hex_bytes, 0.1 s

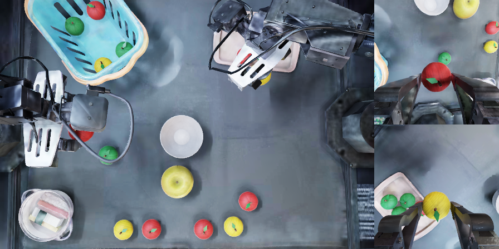R 153 575 149, 12 99 -9, -71 2 -71, 46. L -202 524 24, 21 97 -15, -1 -15 -99, 44. Camera 719, 0 100 7, 100 0 0

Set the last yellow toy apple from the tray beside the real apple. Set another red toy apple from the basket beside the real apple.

84990E8258618426E982E82892C8B67D17C091282E
